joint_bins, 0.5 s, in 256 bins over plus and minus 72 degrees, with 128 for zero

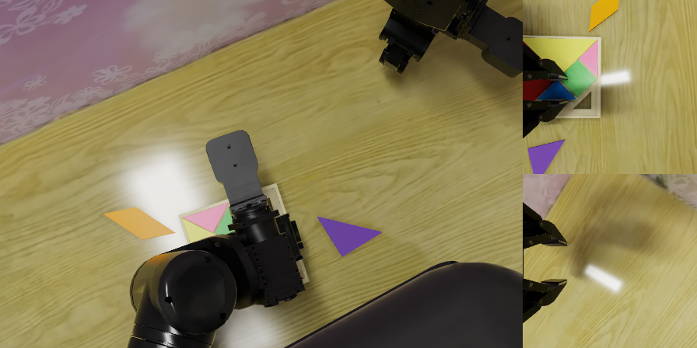R joints -86 -29 146 -78 64 -33 7, 391 -281 61, 0 0 -100, -52 85 0, 50. L joints -1 10 -42 -91 78 54 71, 257 -11 22, 15 -3 -99, -14 -99 1, 28. Camera 177 25 1080, 14 -7 -99, -45 -89 0

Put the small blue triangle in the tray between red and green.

128 128 128 128 128 128 128 117 127 128 128 129 129 129 129 102
